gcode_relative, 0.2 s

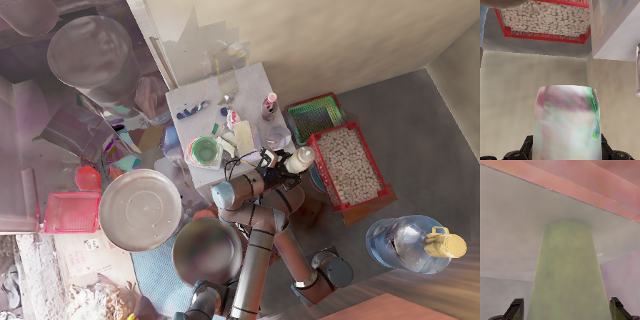R 565 105 136, 81 39 -44, -43 90 0, 87. L 439 -134 753, 14 -95 -29, 99 15 0, 64. Camera 266 142 1705, 25 -9 -96, -31 -95 0

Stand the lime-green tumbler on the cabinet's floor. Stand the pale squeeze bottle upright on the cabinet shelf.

T1 G91 G1 X-8.7 Y-4.1 Z4.6 A-0.1 B0.1 C0.0 S87.6
T2 G91 G1 X0.0 Y0.0 Z0.0 A0.0 B0.0 C0.0 S24.0
